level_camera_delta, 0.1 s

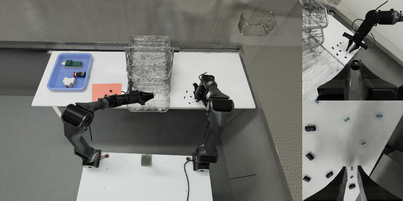R 304 951 528, -1 100 0, 34 0 -94, 16. L 4 799 467, 94 19 27, 33 -56 -76, 14. Camera 978, 0 88 48, 100 0 0

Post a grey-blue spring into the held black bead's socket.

R499502500501502500501 L500500500500500500486
